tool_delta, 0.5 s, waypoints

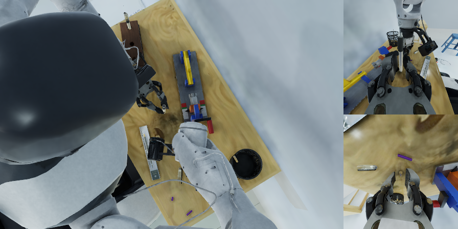R 55 1346 103, 0 100 0, 11 0 99, 25. L -24 1244 218, 71 1 -70, -70 0 -71, 10. Camera 1359, 0 99 16, 100 0 0

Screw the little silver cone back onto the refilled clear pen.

R499500500500500500479 L500500500500500499490
